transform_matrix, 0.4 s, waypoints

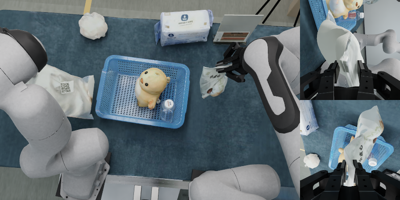R 371 -167 330, 2 54 -84, -92 -32 -22, 11. L 245 464 267, -23 -90 -37, -10 -35 93, 30. Camera -67 -15 1288, 28 5 -96, 20 -98 0
right matrix: 0.385 -0.923 0.015 0.371 -0.780 -0.316 0.541 -0.167 -0.494 -0.220 -0.841 0.330; gripper: 0.011
left matrix: 0.969 -0.103 -0.225 0.245 -0.248 -0.352 -0.903 0.464 0.014 0.930 -0.367 0.267; gripper: 0.030

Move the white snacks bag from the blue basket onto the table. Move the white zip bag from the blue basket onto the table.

right matrix: 0.032 -1.000 0.001 0.418 -0.865 -0.027 0.501 -0.213 -0.501 -0.016 -0.865 0.326
left matrix: 0.964 -0.086 -0.250 0.237 -0.264 -0.325 -0.908 0.488 -0.003 0.942 -0.336 0.184; gripper: 0.000
